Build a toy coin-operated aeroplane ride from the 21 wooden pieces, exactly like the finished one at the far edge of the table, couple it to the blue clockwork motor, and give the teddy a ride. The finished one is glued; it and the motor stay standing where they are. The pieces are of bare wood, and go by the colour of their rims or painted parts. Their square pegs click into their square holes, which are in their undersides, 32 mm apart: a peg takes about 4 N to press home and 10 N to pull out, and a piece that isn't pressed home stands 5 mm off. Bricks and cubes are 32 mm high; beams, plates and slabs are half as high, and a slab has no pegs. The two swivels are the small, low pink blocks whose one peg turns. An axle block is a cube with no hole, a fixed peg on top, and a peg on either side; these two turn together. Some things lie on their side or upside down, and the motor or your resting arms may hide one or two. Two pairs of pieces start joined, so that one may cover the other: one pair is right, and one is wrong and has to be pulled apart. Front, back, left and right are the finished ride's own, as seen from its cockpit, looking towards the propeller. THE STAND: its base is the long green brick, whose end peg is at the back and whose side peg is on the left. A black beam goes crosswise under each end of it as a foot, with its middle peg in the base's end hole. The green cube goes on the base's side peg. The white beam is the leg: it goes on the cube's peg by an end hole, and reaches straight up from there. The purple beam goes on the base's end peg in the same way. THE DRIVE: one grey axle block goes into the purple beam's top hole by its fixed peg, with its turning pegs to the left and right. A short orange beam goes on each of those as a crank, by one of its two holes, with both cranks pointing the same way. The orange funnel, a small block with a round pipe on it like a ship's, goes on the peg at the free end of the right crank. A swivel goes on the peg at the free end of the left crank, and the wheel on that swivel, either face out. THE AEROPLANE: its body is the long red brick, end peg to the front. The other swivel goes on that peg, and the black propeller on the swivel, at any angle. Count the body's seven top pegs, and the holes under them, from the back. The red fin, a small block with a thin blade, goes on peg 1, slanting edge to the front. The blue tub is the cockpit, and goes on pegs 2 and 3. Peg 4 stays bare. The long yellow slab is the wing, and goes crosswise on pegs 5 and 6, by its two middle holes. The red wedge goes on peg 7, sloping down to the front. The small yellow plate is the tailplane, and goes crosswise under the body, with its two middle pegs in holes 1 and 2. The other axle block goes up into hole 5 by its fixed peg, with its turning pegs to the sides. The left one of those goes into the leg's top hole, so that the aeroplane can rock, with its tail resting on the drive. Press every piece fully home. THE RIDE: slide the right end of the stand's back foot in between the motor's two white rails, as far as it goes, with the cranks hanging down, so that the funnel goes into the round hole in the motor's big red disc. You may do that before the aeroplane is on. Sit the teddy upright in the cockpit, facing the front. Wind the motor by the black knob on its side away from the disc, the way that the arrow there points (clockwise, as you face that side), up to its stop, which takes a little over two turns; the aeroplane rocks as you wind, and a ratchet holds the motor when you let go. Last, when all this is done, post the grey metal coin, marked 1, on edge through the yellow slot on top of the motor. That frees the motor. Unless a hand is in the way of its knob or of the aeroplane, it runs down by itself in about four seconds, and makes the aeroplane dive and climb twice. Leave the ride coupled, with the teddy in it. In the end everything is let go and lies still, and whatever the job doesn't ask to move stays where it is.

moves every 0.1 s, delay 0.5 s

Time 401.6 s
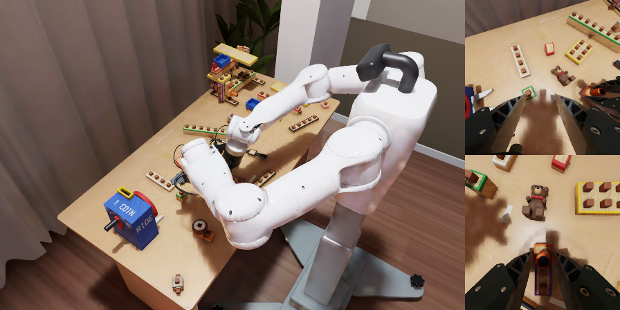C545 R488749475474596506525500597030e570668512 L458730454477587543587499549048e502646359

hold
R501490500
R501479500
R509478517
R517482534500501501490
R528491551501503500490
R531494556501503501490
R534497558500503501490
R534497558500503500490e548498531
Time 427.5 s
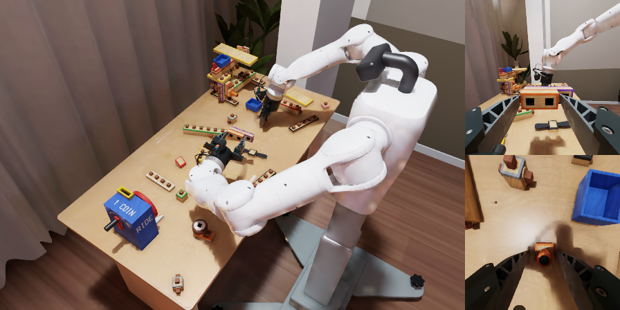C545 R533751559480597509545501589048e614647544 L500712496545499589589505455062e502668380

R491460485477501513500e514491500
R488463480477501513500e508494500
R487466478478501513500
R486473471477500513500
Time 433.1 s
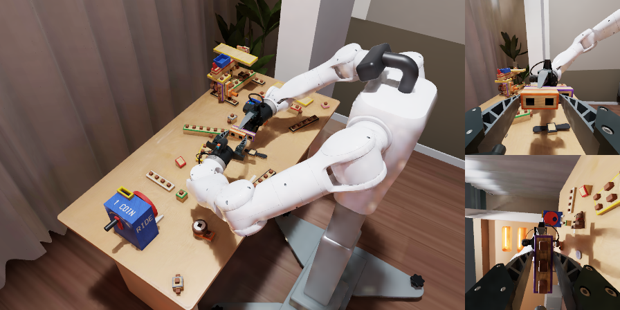C545 R502712499435503424498600506030e607663539 L502712496546498589589505454062e502668380

R503502523501504499490 L491504495
R503502524501504499490 L490505495
R504502526501504500490 L489505494
R504503526502504500490 L489505494
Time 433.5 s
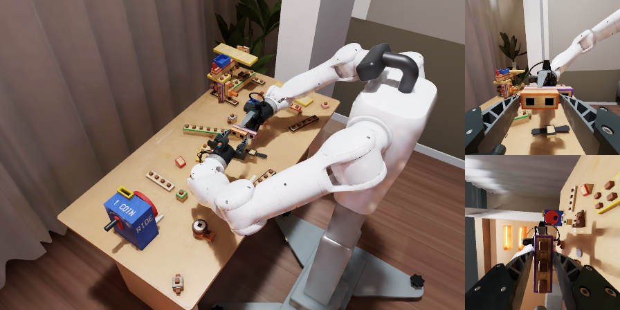C545 R504711500436502423497600505030e607663539 L503711497547498588588505453062e502668381

R502503525502505499490 L487506493498497501490
R501503516501503499490 L492504495
R501501501 L502500500
R501502501
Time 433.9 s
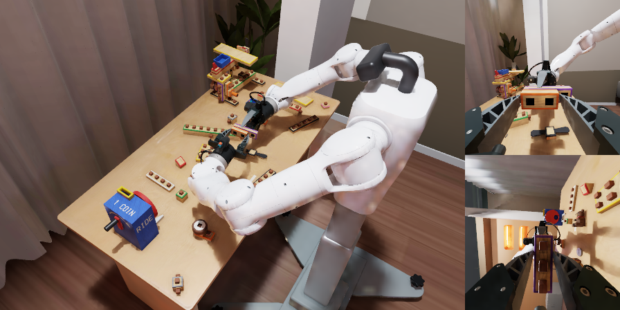C545 R504711500437501422497600504031e608663539 L504711498547497588588505453062e502668381

R501502501
R501502501
R500502501
hold
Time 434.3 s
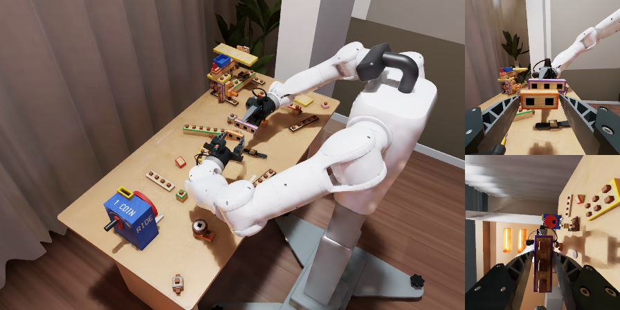C545 R505711508434503425497600506031e609662540 L499712496544500590590505456063e502668380

hold
hold
hold
R508506501508496500490
R516512502516491500490
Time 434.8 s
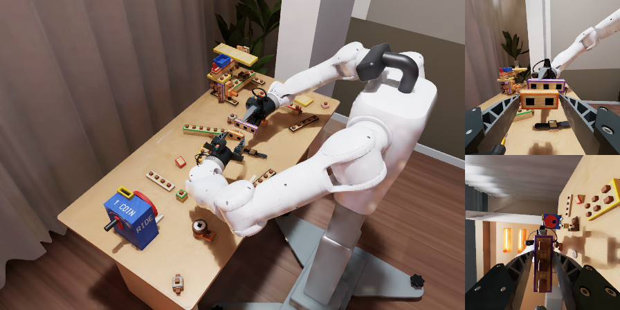C545 R505711508434503425498600506030e609662540 L500712496544499590589505456063e502668379

R520513505521489501490
R521515505524488502490
R522516505525487502490
R523516505526487501490
R523516505526487501490
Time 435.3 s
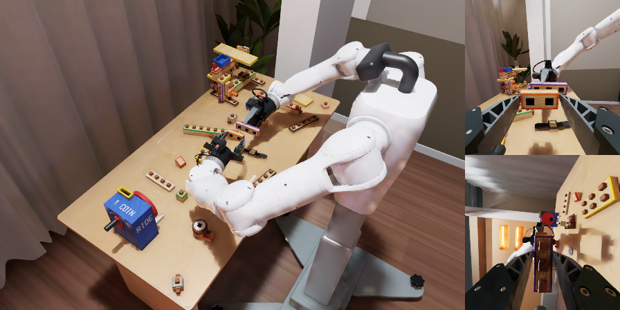C545 R508714507438509422498599514030e609661540 L500712496544499590589505456063e502668379

R523515504525487502490
R522515504525487502490
R523515503525486501490
R523515503525486501490
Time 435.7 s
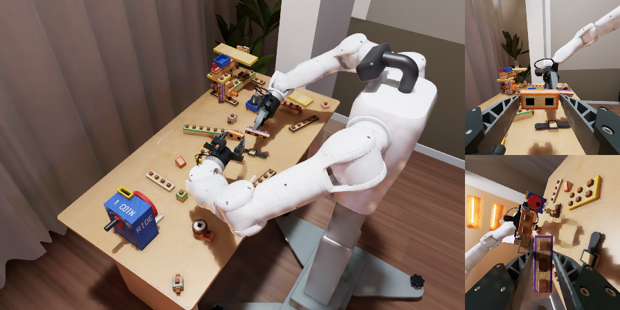C545 R516721508450532419492591541030e610655542 L500712496544499590589505456063e502668379

R523516503525487501490e515492502
R523516502524487501490e515495501
R522515501524486502490
R522516501524486502490
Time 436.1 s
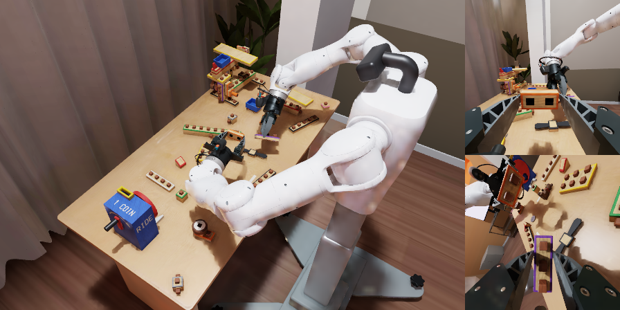C545 R528731510467565431479566572030e615647544 L500712496544499590589505456063e502668379

R523517500523487501490
R519514499519489500490
R515512499516491500490
R508513500510495501490
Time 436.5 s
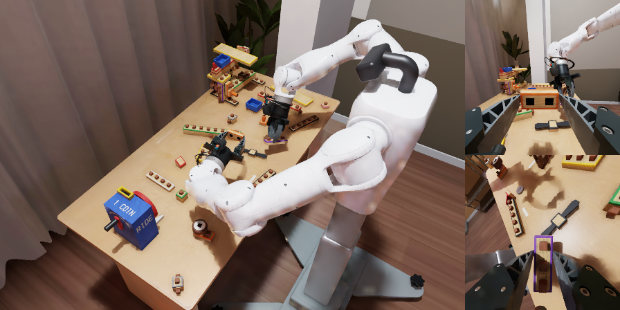C545 R538739512478586454463536586030e620644545 L500712496544499590589505456063e502668379

R505515497504497501490
R503512498
R501507499e493497500
R499503501e493495500
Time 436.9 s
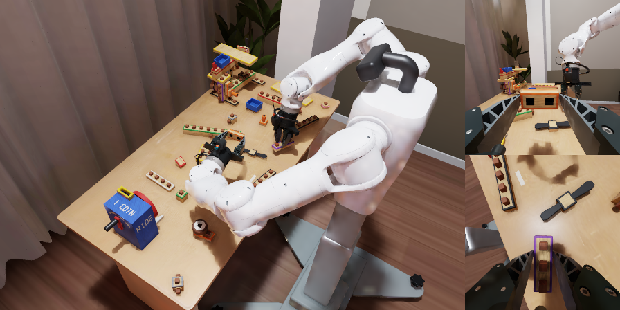C545 R546746514483597480448508585030e622643545 L500712496544499590589505456063e502668379

R498501502
R498500502500500500520
R498500501500500500520
R498499500500500500517
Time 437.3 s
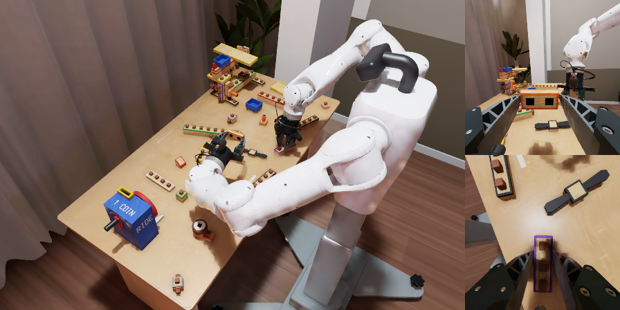C545 R548751513483598486444503583030e621644545 L500712496544499590589505456063e502668379

hold
hold
hold
hold
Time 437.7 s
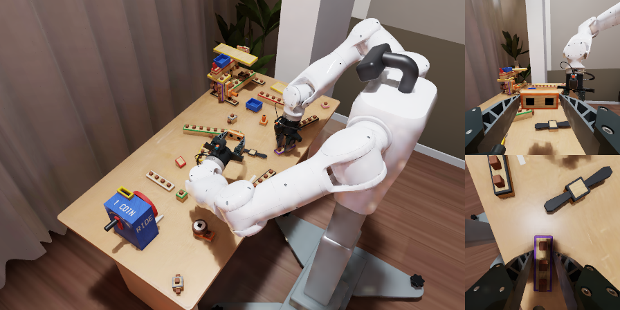C545 R548752513484598486444503583039e620643545 L500712496544499590589505456063e502668379

R501490502
R503480503
R500475511503498499500
R497475518506495496500
R488482529511491492500
R481489538515487489500
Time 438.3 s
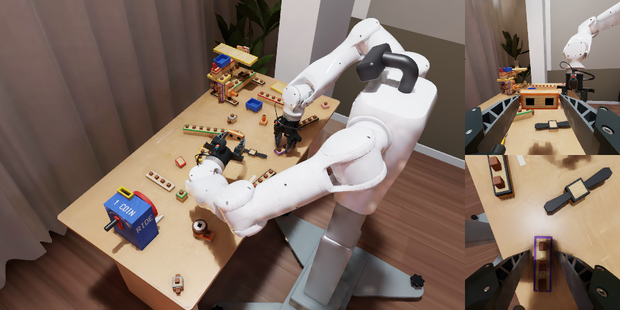C545 R548751513484598486444503583049e619642545 L500712496544499590589505456063e502668379

R476494542518485487500e435470486
R476497543519484486500e430471478
R475497545519483486500
R475497544519484486500
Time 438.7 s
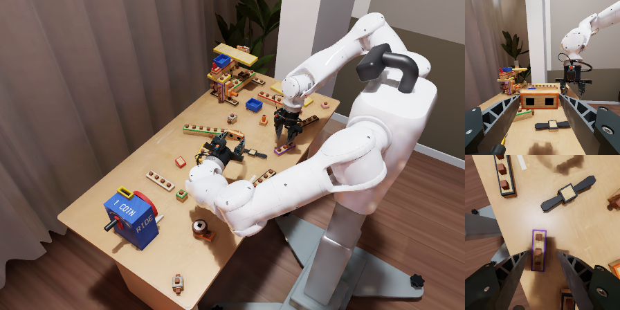C545 R548743518490599491440501580049e618637545 L500712496544499590589505456063e502668379

R477498540517486487500
R480499534515487488500
R486500527512490490500
R489501520509492492500
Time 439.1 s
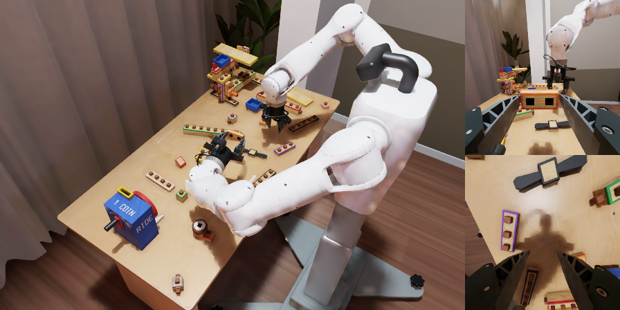C545 R542741533506599510427497568049e598628541 L500712496544499590589505456063e502668379

R494501511505495496500
R499501503502498499500
hold
hold
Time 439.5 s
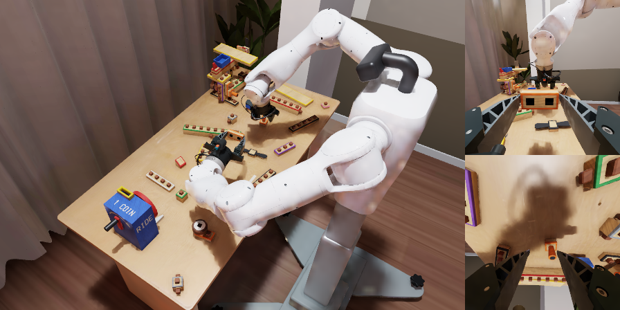C545 R532740551520591537413499550049e577626528 L500712496544499590589505456063e502668379

hold
hold
R501507503
R502514505
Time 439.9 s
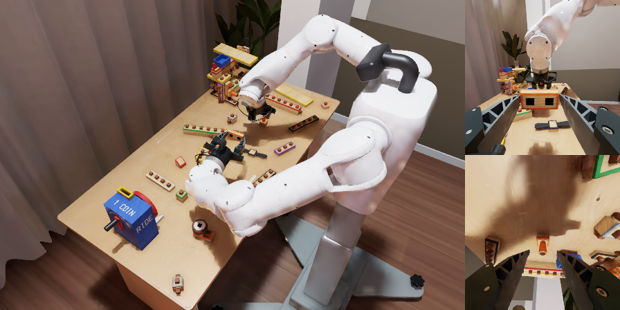C545 R530740554522587544411500545049e572628524 L500712496544499590589505456063e502668379

R504519507
R504520507501499499500
R505519508
R505518507
R504515506
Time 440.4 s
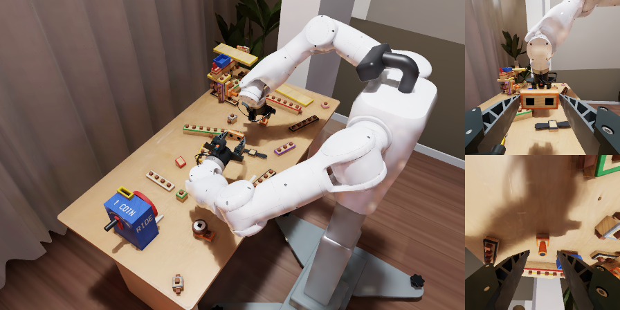C545 R530741555522587544411500545049e572629524 L500712496544499590589505456063e502668379

R503512505
R502507503
R501503501
R500501500500500500460
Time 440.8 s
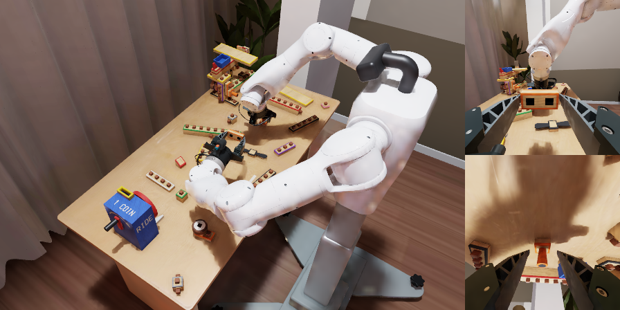C545 R532748558522586545410500544049e571634524 L500712496544499590589505456063e502668379

R500501500500500500460
R500501500499500500464
R500500500499500500471
R500500500500500500471
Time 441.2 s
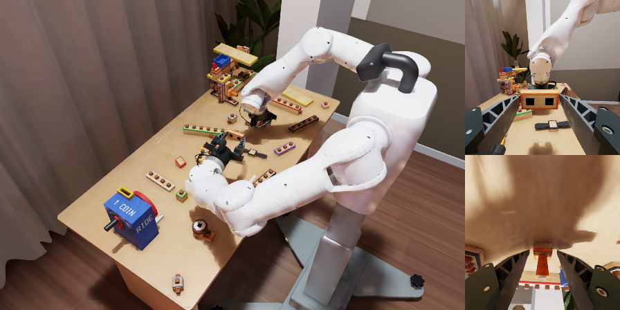C545 R533752560522586545410500544049e571638524 L500712496544499590589505456063e502668379

R500500500500500500471
hold
hold
hold
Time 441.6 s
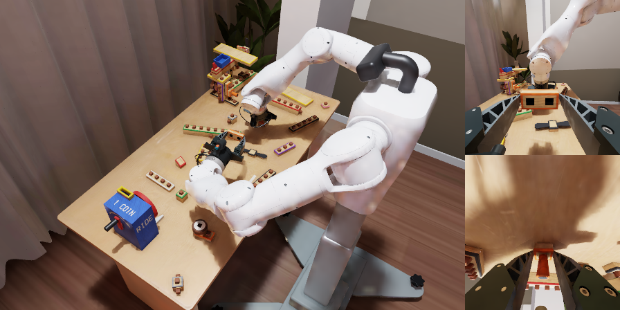C545 R533752560522586545410500544030e571638524 L500712496544499590589505456063e502668380

hold
R499489499 L500501500504503502490
R498478498 L499503501508506505490
R492472490492500506490 L496505502508505505490
R487473481485499511490 L496504503507504504490
R481473472480500514490 L497502502504502502490
R478473466477500516490 L498501502
R477474464476500517490
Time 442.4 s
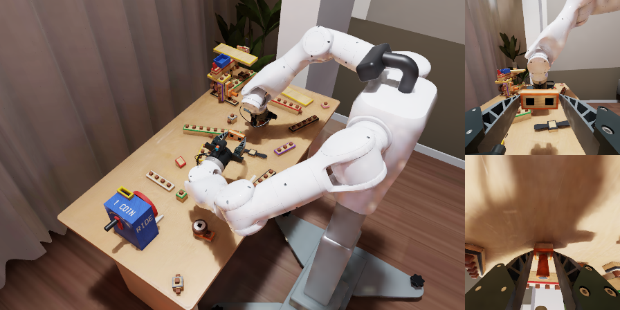C545 R533750559522587545410501544030e572636525 L501713495548497588587509452062e502669381

R478474465476500517490
R478475464476500517490 L498499500e504506498
R478475464476500516490e531510516 L498499500e504507497
R478475464476500516490e528516514
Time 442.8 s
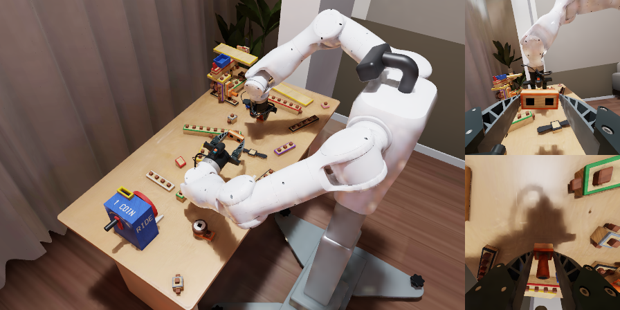C545 R527741550509597524410497543030e581626531 L500714496553493585584517449063e503673388

R479477463476500516490
R480478463476500516490
R480478463476500516490
R482480467478500514490
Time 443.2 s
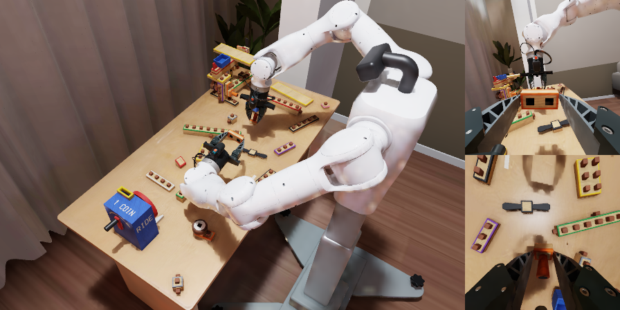C545 R518731534485598490410491543030e594625538 L500714496553493585584517449063e504674388

R483482470480500513490
R486486477484500510490
R489490482487500507490
R494494491493500504490e501512500 Le503505498
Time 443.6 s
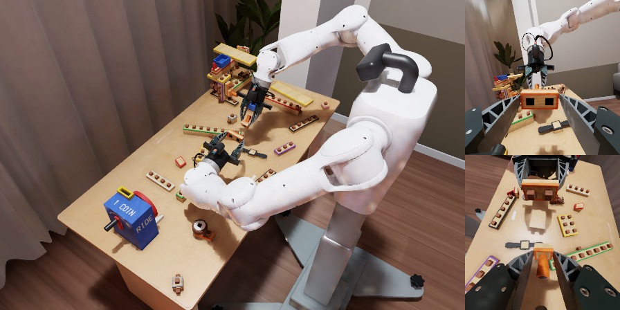C545 R509721519464583457413485546030e602631542 L499714496552492585585517449063e504674388

R498499496e502507500 Le503505498
hold
hold
hold
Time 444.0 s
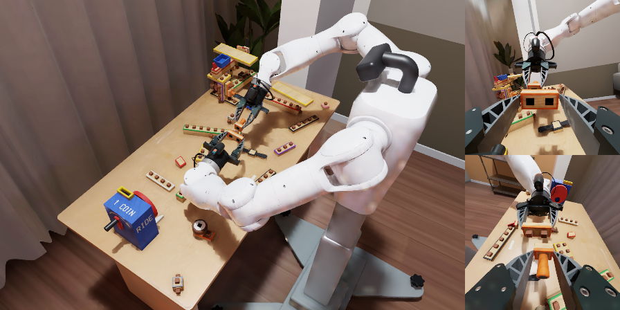C545 R502713507451561438415483550030e604637543 L499714496552492585585517449063e504675387

hold
hold
hold
hold
